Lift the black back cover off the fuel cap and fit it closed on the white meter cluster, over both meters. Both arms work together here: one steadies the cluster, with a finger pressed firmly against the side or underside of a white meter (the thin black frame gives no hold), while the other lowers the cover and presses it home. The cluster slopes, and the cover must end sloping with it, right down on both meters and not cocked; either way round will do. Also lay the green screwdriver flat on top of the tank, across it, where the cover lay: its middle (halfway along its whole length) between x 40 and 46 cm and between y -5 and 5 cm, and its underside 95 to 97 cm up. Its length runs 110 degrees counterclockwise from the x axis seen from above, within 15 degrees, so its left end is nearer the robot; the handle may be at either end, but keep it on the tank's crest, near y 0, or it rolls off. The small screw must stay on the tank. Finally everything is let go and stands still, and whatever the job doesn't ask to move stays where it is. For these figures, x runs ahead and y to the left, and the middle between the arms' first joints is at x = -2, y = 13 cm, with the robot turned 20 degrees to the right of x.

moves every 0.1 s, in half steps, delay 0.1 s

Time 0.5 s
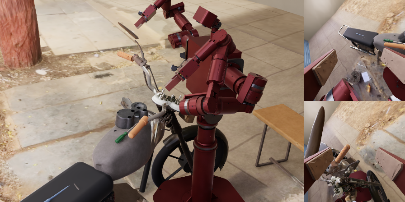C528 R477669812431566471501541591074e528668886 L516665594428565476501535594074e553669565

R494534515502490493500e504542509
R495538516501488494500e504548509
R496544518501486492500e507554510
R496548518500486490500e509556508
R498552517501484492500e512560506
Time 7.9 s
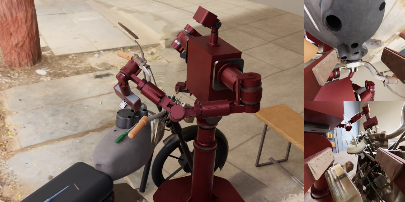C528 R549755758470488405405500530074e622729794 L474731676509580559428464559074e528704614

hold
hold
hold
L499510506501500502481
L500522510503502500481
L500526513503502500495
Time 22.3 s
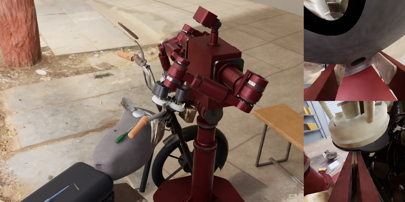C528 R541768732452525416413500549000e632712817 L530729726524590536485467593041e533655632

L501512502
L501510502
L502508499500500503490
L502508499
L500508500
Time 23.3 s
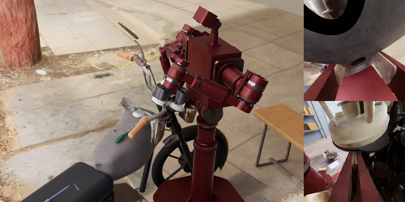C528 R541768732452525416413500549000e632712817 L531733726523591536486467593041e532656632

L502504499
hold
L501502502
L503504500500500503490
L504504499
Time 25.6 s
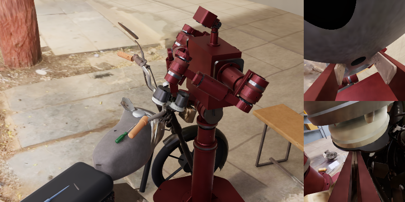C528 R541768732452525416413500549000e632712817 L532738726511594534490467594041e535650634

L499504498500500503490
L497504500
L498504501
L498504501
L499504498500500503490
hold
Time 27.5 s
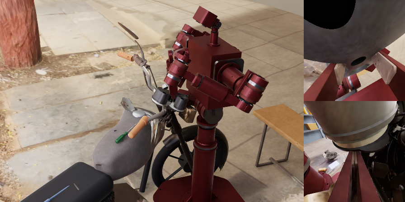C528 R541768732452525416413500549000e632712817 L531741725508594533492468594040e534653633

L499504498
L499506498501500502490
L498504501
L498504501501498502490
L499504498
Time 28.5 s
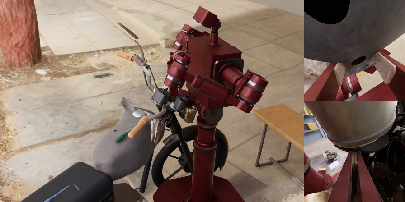C528 R541768732452525416413500549000e632712817 L530743725506594535491466594040e533654632

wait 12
L500502500500500500525
L500502500500500500525
L499502498500500500517
hold
hold
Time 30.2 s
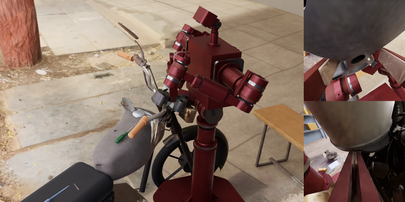C528 R541768732452525416413500549000e632712817 L530743725506594534491466594064e533654632

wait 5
R504506502 L499488496
R506512505 L500476493
R504508505 L498484494
R506504508 L498484494
R511504514 L498476491
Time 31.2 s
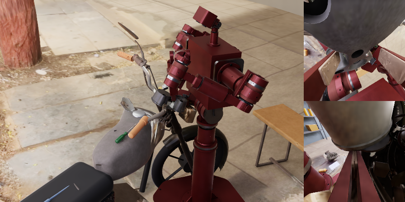C528 R541768732452524415413500549000e632712817 L530740724506594534491466594064e533653630

R508504511 L498482494
R507504512 L498482494
R509502516 L498478491
R507504512 L498484494
R506502511 L498484494
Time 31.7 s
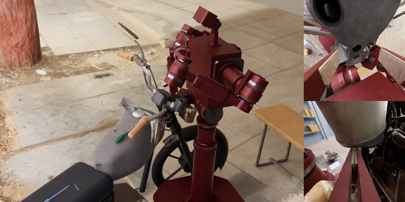C528 R544767735452523415413500549000e633709818 L530735722506594534491466594064e534651628

R507500512 L498482491
R507502512 L498482494
R503504508 L499490496
R503502508502502499540 L499490496
R504500509502502499540 L499486496
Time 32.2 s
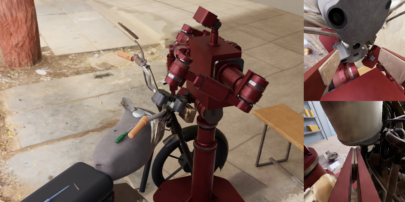C528 R545767737452523415413500549011e633707820 L529731720506594534491466594064e535649626

R504500509503500500518 L499486496
R503500508 L499488496
R502502506 L498492497
R502502506 L498492497
R502500506 L499492496
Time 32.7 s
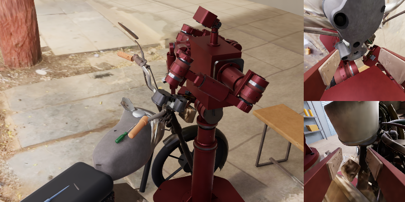C528 R546766738452524416413500550040e634704820 L529728719506594534491466594064e535648625

R502500506 L500492497
R502500506 L500492497
R501502504 L500494497
R501502504 L499494498
R501502504 L498494497
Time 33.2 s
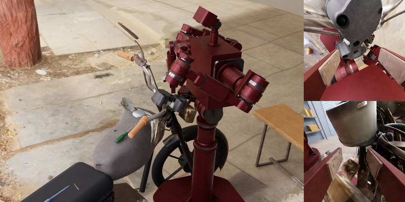C528 R546765739452524416413500550040e634703820 L529726719506594534491466594064e536647624

R501502504 L499494498
R502502503e503494490 L499496498
R502502503e503494488
R501502504
R501502504
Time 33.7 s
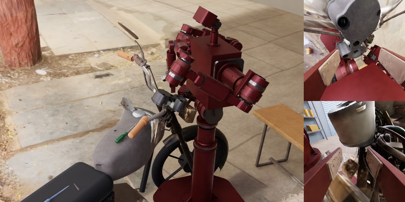C528 R546764740452524415413500549040e634702820 L529725718506594534491466594064e536647624

R502502506
R502502506
R501502504
R501502504
R502502506
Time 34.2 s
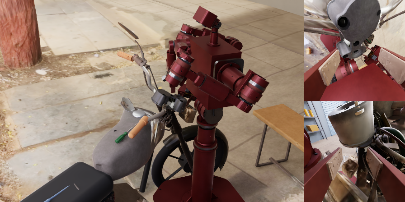C528 R546763741452524416413500549040e634701820 L529725718506594534491466594064e536647624

R502502506
hold
R501504502
R501504502
R501504502
hold
L488502494498498501500e500502500
L450508480496488501500e498506497
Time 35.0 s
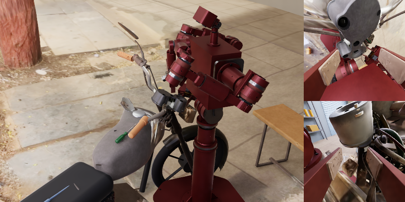C528 R547763741452524416413500549040e634700820 L528725718506594534491466594064e536647623

L404516460492476499500e494512495
L368526432489468498500e491520492
L346534401486460498500e489524486
L342538372484456495500e487528487
L348540347481454495500e487530487
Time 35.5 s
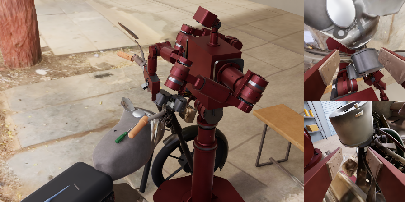C528 R547763742452524416413500549040e634700820 L496731699498597525465476590064e534652621

L364540329479454496500e488532484
L390534323481458495500e489532483
L417528332484462495500e491528484
L441522354485468497500e492524486
L466514390488478497500e494520489
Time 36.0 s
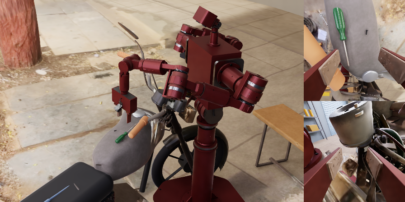C528 R547763742452524416413500550040e634700820 L465740654496600506431493572064e531659618

L483506435493486498500e497510492
L495502476e499502496
L499502496
hold
hold
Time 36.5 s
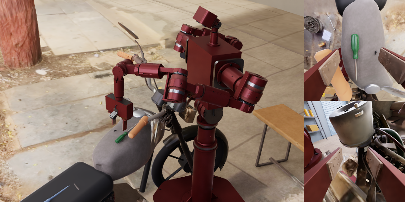C528 R547763742452524416413500550040e634700820 L461741642497600501425497566064e530662617

hold
L500502500500500500476
L500504500500500500476
L500504500500500500493
L499504498
L499506498
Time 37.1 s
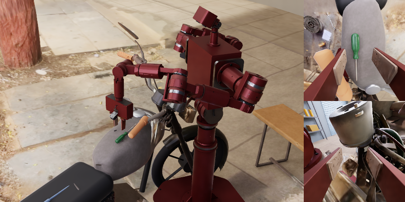C528 R547763742452524416413500550040e634700820 L461741642497600501425497566042e530662617

L500506500
L499504498
L499504498
L500506500
L502506499
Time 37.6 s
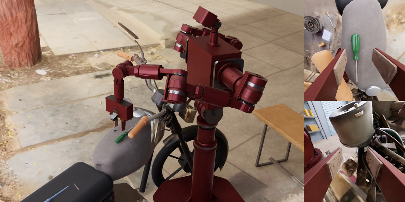C528 R547763742452524416413500550040e634700820 L461743642497600501425497566042e530663616

L502504499
L499504498
L499504498
L500506500
L500506500
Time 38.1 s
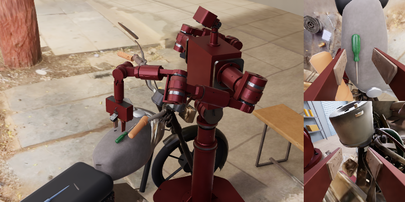C528 R547763742452524416413500550040e634700820 L461744642497600501425497566042e530663616

L499506498
L499504498
L500504500
L500504500
L499504498
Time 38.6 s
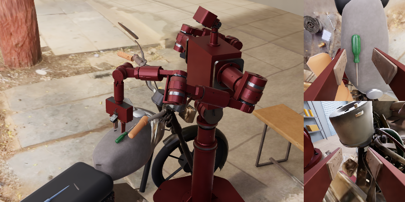C528 R547763742452524416413500550040e634700820 L461745641497600501425497567042e529664616

L499506498
L500506500
L500504500
L499504498
L500506497
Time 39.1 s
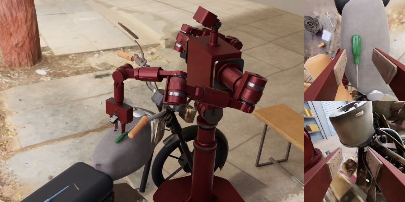C528 R547763742452524416413500550040e634700820 L461746641497600501425497567042e529665616

L502506499
L500504500
L500504500499498498500e497512500
L500506500e497514500
L500506500
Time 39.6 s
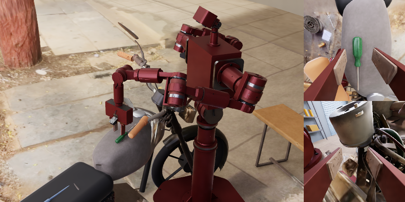C528 R547763742452524416413500550040e634700820 L461748640498600501425498566042e529666615

L499504498
L500506500
L500506500
L500506500
L499504498
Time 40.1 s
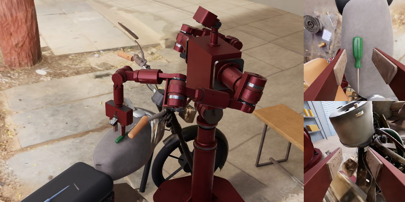C528 R547763742452524416413500550040e634700820 L461749640498600501425498566042e529667615

L499504498
L502506499
L500504500
L500504500
L500506500
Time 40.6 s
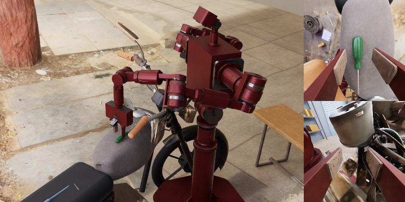C528 R547763742452524416413500550040e634700820 L461750641498600501425498566042e529668615

L500506500
L500504500
L500504500
L500506500
L500506500
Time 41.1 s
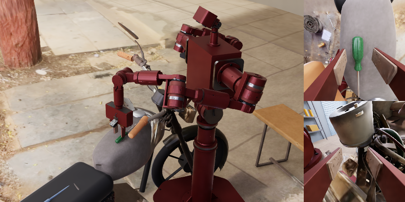C528 R547763742452524416413500550040e634700820 L461751641498600501425498566042e528668615

L500506500
L499506498
L499504498
L500504500
L500504500
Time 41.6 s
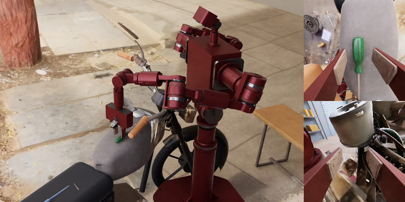C528 R547763742452524416413500550040e634700820 L461752641498600501425498566042e528669615

L500506500
L500506500
L500504500
L500504500
L500506500
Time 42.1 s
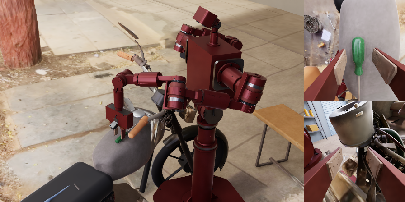C528 R547763742452524416413500550040e634700820 L461754641498600501425498566042e528670615

L500506500
L499506498
L499504498
L500504500
L500506500
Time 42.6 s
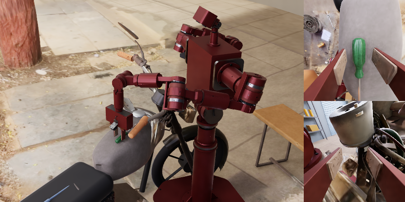C528 R547763742452524416413500550040e634700820 L461755640498600501425498566042e528670615

L500506500
L500504500
L500504500
L500506500
L500506500
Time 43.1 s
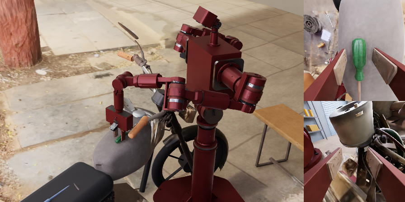C528 R547763742452524416413500550040e634700820 L461756640498600501425498566042e528671615

L500504500
L500504500
L500506500e499514498
L500506500e499514498
L500506500
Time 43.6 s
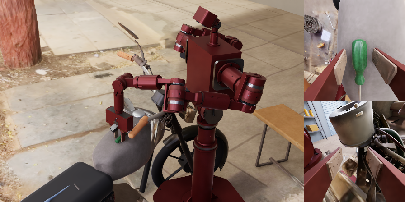C528 R547763742452524416413500550040e634700820 L461758640498600500425498566041e528672614

L499504498
L500504500
L500504500
hold
hold
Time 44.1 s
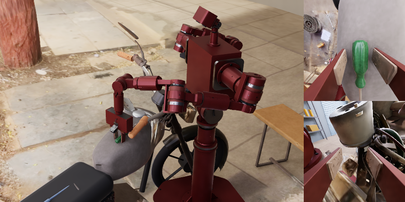C528 R547763742452524416413500550040e634700820 L461759640498600501425498566041e528673614

hold
hold
L500500500500500500460
L500500500500500500460
L500502500500500500478
L500500500500500500478
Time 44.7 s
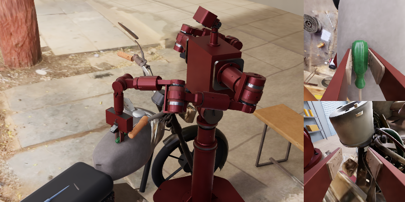C528 R547763742452524416413500550040e634700820 L461759640498600501425498566023e528673614

L500500500500500500478
L501494502494502505490
L501488504487502510490
L501484504487502513490
L500482503485504514490
L500482503485504514490
L501484504487504513490
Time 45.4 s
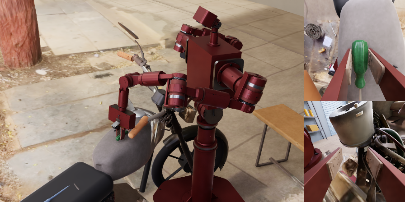C528 R547763742452524416413500550040e634700820 L462756641488599489426498567023e529665614

L501484504487504513490
L501484504485502514490
L499484506485504514490
L499482506487504513490
L498490501492502506490
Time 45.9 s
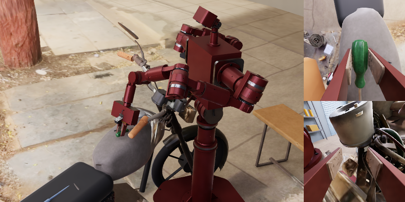C528 R547763742452524416413500550040e634700820 L462752642476594477428498569023e531657617

L500498500
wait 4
L500500503500502500490e500500500
L500502507502510499490e500500497
L500504513502520496490e502498493
L500504520502528496490e501500492
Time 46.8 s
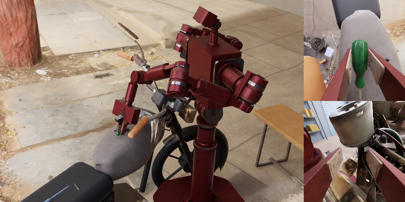C528 R547763742452524416413500550040e634700820 L462751644474594477433499574023e532656618

L502504526502534496490e502498489
L503504530502540496490e503498488
L502504536503546498490e503498485
L504502538504550499490e504496482
L505500539504552499490e504496482
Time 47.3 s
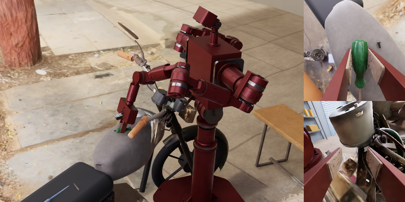C528 R547763742452524416413500550040e634700820 L462752652470595490466500594023e532655615

L506498544503554500490e504498482
L507496542502554503490e504498482
L508494540504552505490e505496481
L508492540503548508490e505498484
L509492538502546509490e503498485
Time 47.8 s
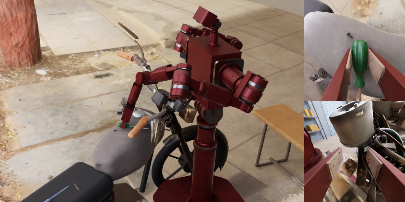C528 R547763742452524416413500550040e634700820 L464752663468594508517497598023e533654610

L508492534502542509490e503500488
L507490530502534506490e503500488
L505492524502528506490e503500490
L503494518502520506490e502498493
L503496510500512503490e502500496
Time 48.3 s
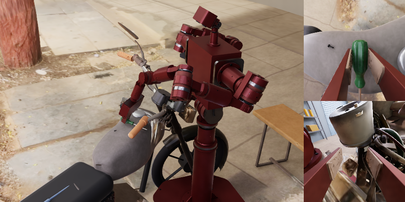C528 R547763742452524416413500550040e634700820 L466749671466592521550498587023e534654607

L502498503e500500497
hold
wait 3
L500502500
L500504500498500497490
L500506500498500494490
